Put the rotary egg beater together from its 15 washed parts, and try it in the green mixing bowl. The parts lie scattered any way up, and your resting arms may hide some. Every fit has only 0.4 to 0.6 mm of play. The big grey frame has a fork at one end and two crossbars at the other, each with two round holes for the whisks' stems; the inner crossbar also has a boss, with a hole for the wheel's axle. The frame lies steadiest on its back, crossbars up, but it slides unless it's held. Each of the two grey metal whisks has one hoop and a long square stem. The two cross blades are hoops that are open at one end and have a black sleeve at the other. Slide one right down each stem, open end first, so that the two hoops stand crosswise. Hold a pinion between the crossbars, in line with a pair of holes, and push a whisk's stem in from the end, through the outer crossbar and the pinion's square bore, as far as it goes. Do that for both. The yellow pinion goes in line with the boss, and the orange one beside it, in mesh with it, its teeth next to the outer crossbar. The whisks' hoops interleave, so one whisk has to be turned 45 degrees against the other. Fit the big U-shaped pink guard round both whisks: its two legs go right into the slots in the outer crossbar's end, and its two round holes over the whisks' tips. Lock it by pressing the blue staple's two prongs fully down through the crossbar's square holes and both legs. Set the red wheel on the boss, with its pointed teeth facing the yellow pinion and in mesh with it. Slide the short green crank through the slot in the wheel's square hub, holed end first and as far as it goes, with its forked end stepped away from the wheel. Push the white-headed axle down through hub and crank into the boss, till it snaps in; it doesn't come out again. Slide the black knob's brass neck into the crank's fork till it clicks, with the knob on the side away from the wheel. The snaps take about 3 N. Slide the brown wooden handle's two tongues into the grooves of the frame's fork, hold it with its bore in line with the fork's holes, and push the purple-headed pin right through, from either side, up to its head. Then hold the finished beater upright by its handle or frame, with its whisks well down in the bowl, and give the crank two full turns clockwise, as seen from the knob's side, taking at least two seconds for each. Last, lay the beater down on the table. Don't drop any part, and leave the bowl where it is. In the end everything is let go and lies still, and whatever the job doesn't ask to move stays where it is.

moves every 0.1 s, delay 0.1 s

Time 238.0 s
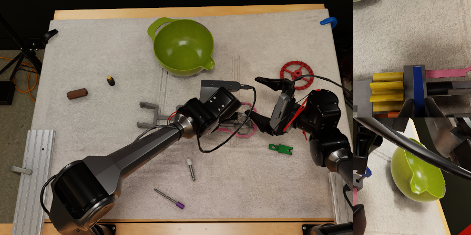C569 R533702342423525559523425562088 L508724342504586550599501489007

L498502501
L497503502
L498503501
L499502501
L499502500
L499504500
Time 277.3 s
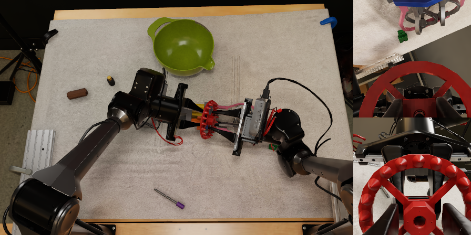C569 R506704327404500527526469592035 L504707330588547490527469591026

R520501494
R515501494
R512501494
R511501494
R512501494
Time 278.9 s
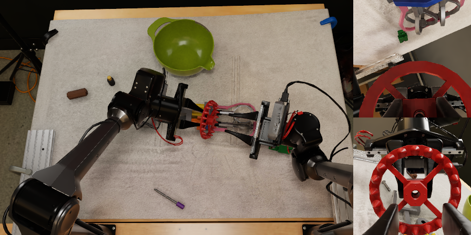C569 R516704325404499527526469591035 L504707330588547490527469591026

R501501498
hold
hold
hold
R501501502497501500506
R502502505494502500506
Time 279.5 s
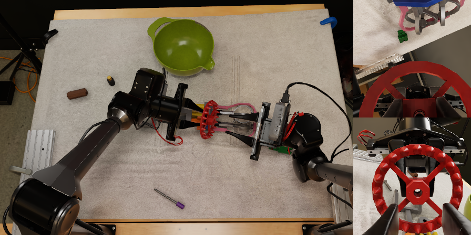C569 R517704324404500527526470592036 L504707330588547490527469591026

R503505510487504500500
R504507513481506501500
R505508516477507501500
R506506520477509502500
R506506521477510502500
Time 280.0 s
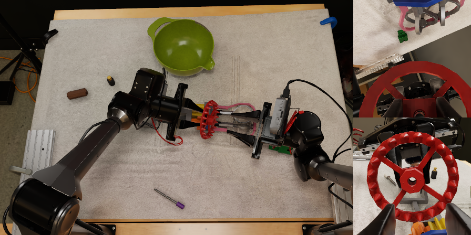C569 R518707326405505530530490595040 L504707330588547490527469591026

R507506521477510502500
R507506520477510502500
R508507520477511502500
R508507519477511502500
R509507518477511502500
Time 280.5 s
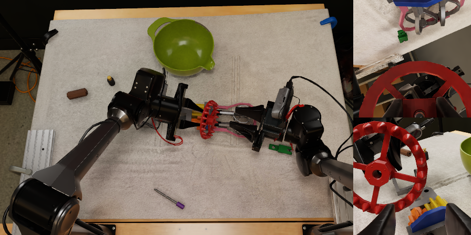C569 R521711331409513539541522589040 L504707330588547490527469591026

R510507517478511502500
R510507516478511502500
R510507516478512502500
R510507515478512502500
R511507514478512502500
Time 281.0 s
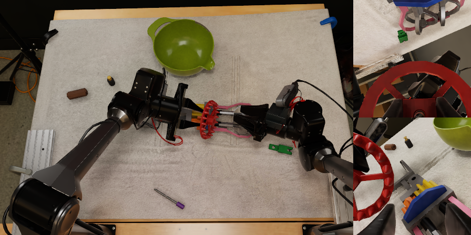C569 R525715335414524544550551570040 L504707330588547490527469591026

R511507514479513502500
R512507513479513502500
R512507512479513502500
R513507511479513502500
R513507510479513502500
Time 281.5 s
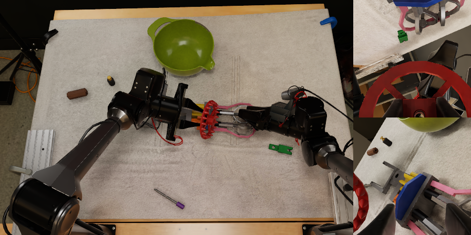C569 R530719338420535548556571542040 L504707330588547490527469591026

R512506509481513502500
R511505508484512501500
R509504507487510501500
R509503507488509501500
R509502507489509501500
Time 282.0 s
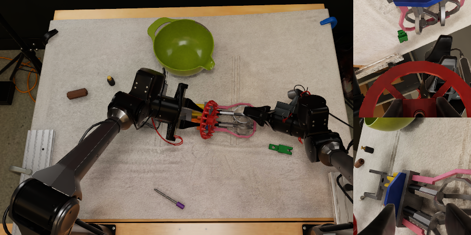C569 R534722339425545549557581513040 L504707330588547490527469591026

R509502507489509500500
R507501506492508499500
R505499506496505499500
R503498506499503499500
R502497506
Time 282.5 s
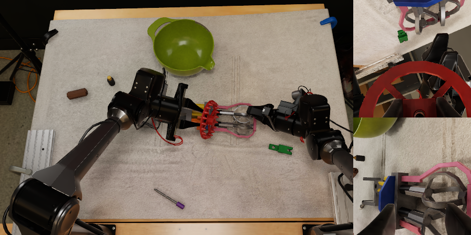C569 R536724339429550549556583497040 L504707330588547490527469591026

R501496506
R501496506
R501497505
R501498503
hold
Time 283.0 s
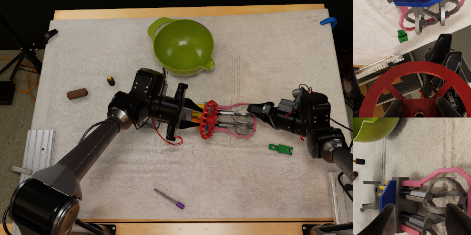C569 R536723340430550551557582497040 L504707330588547490527469591026

hold
hold
R504503499494504501500
R509506499487508502500
R512508498481512503500
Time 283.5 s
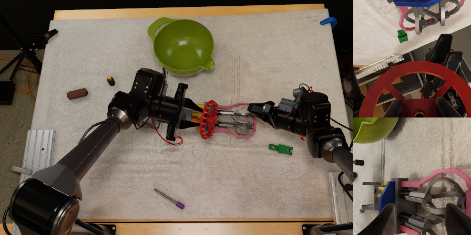C569 R537723340431552551557582494040 L504707330588547490527469591026

R514509497479514503500
R514509495479515503500
R514508494479516503500
R514508493479516503500
R514508493479516503500
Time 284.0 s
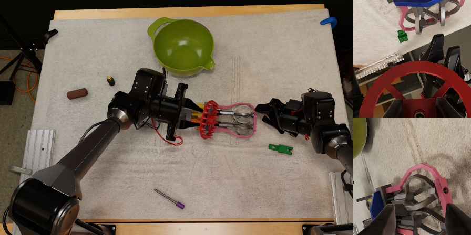C569 R542726338438563548550578462040 L504707330588547490527469591026

R514508491479516503500
R514507490479517503500
R514507489479517502500
R514506489480517502500
R514506488480518502500
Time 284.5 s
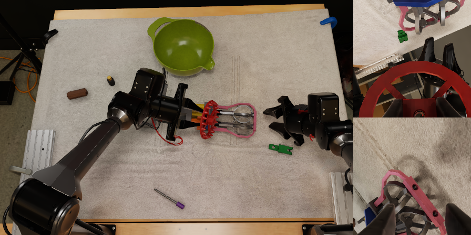C569 R548728335446573542536565432040 L504707330588547490527469591026

R515505486480518502500
R515505485480518501500
R515505484480518501500
R514504483480519500500
R514503482480519500500
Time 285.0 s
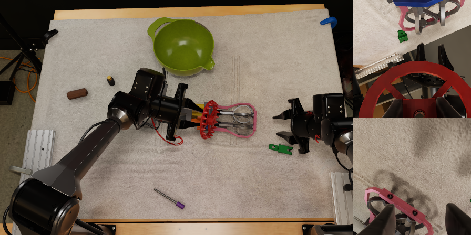C569 R553729330454582533516545412040 L504707330588547490527469591026

R514502481481519500500
R514502480481519500500
R514502479481519500500
R513501480482518499500
R509501485486514499500
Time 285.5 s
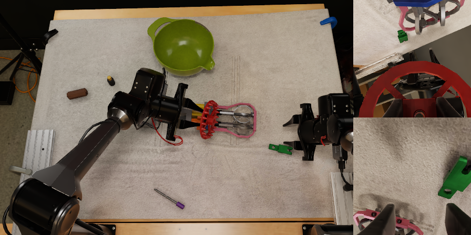C569 R559729323461589522494522403040 L504707330588547490527469591026

R507500486488512499500
R506500488490510499500
R506500488491510499500
R506500489491509499500
R505501491493508500500
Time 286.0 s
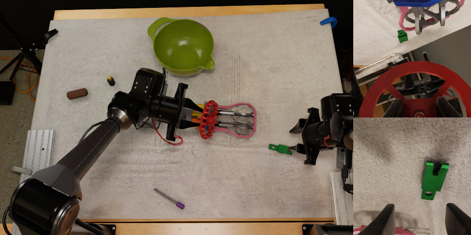C569 R561729318465593515480509402040 L504707330588547490527469591026

R504500491493507500500
R504500490493507499500
R504500491493506499500
R503501494495505499500
R501501496497503500500
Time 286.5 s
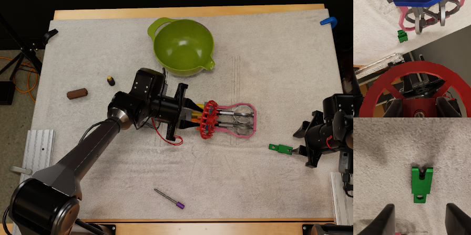C569 R563728315467594511473502404040 L504707330588547490527469591026

R500502497498502500500
R500502497
R500502497
R500502498
R500502498
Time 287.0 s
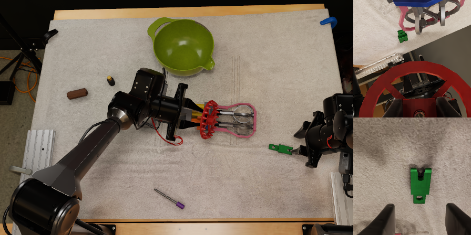C569 R563728315468594510472501404040 L504707330588547490527469591026

R500502498
R500501498
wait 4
R497512501
R494520502
R492524503
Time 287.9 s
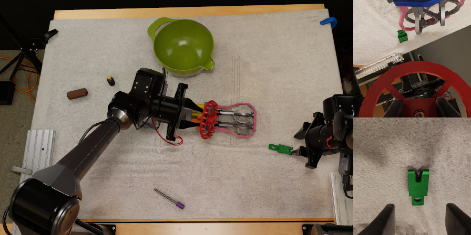C569 R563729315468594510471500404040 L504707330588547490527469591026

R494517504
R494514504
R495513504
R495514503
R495513503
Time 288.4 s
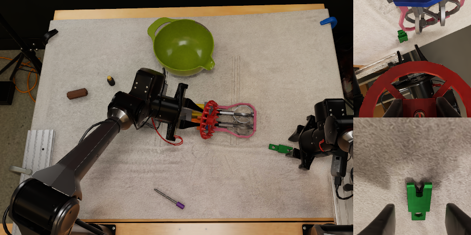C569 R561736315468594509470499404040 L504707330588547490527469591026

R495511503
R495511502
R496511502
R496510502
R497507502
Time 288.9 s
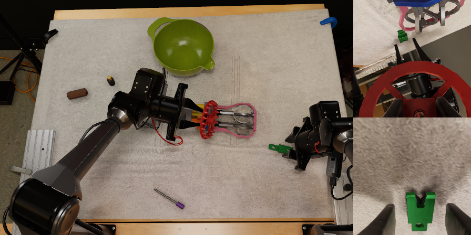C569 R560740316468594510470500404040 L504707330588547490527469591026

R498504502
R498503501
R498503501
R499503501
R499502500
R499502500
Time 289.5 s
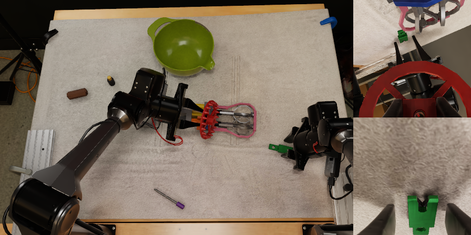C569 R559741316468594510470500404040 L504707330588547490527469591026

hold
hold
hold
hold
R500500500500500500461
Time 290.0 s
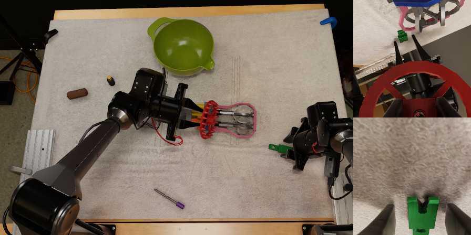C569 R559741316468594510471500404040 L504707330588547490527469591026

R500500500500500499461
R500500500500500500475
R500500500500500500480
R500500500500500500480
R500500500500500500480
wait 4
L499499501504501500490
L498497503507502500490
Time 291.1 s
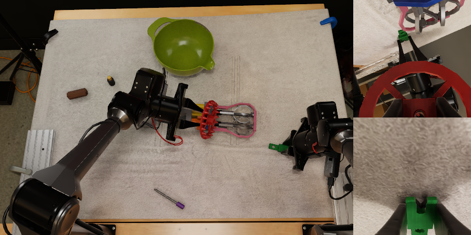C569 R559741316468594510471500404022 L504707330588547490527468591026

L497495505513505501490
L496493507518507501490
L494493508521508502490
L493495509523508503490
L492497509523508503490
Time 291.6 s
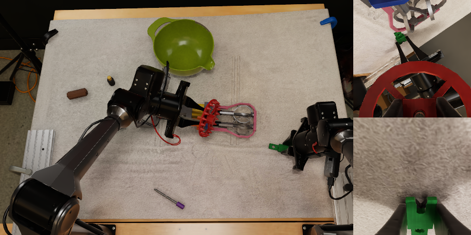C569 R559741316468594510471500404022 L504705331587548491535452580026

L492497510524508503490
L492497510524509503490
L492496510524509503490
L492497509523509504490
L492498509523509504490
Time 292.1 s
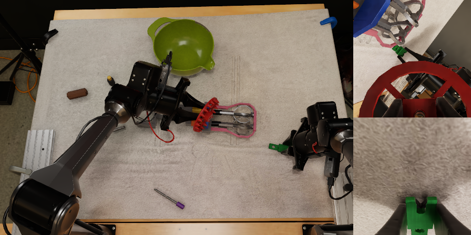C569 R559741316468594510471500404022 L503704333585552495546431556026

L492499509523509504490
L492499509523510504490
L492500509523510504490
L491501509523510505490
L491502509523510505490
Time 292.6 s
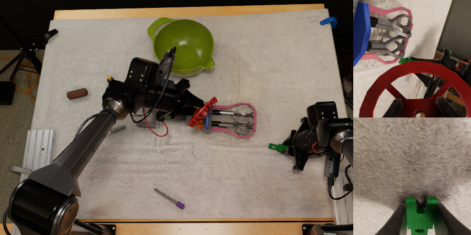C569 R559741316468594510471500404022 L501703335583555498554419525026

L491503510522510505490
L491503510522511506490
L491504509522511506490
L491505509522511506490
L491505509521511506490
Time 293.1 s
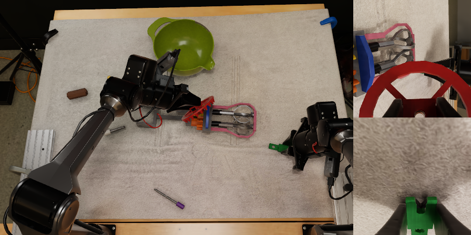C569 R559741316468594510471500404022 L499704338581559502559420491026

L491506509521511506490
L491506509521512506490
L491506508521512506490
L491507508521512507490
L491507508521512507490
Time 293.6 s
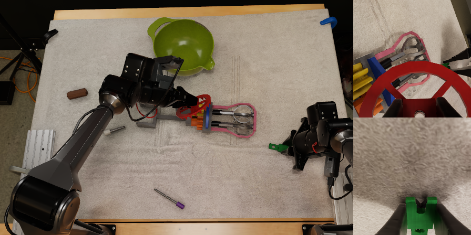C569 R559741316468594510471500404022 L496706340578562506558430458026

L491508509520512507490
L491508509520513507490
L490509508520513507490
L490509508520513507490
L490510507520513507490
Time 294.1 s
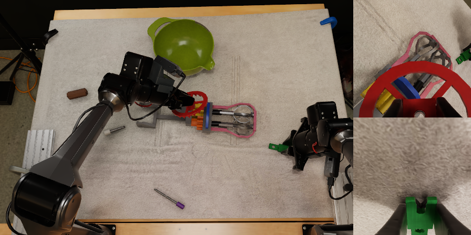C569 R559741316468594510471500404022 L494708342576565509551450430026

L490510507519513507490
L490511507519513508490
L490512508519513508490
L490512508519514508490
L490514508519514508490
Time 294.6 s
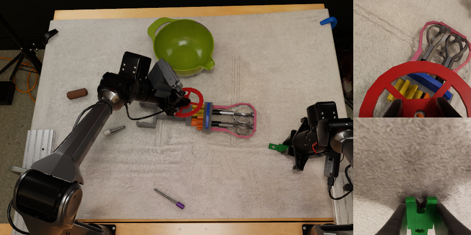C569 R559741316468594510471500404022 L491712344573568511538474411026

L490514508519514508490
L492516507515511506490
L493517505511507505490
L494518503507504504490
L494517502505503503490
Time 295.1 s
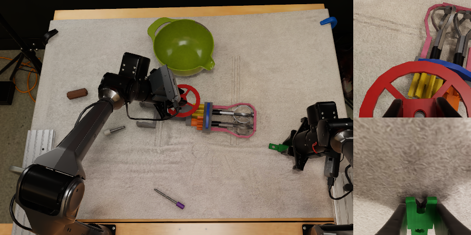C569 R559741316468594510471500404022 L489717347571569514522497403026

L494513501503502503490
L494512501
L495512500
L495514500
L495514500
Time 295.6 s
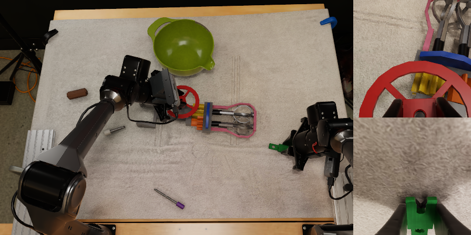C569 R559741316468594510471500404022 L489720347570570514519501402026

L495511500
L495508500
L496506500
L496506499
L496505499
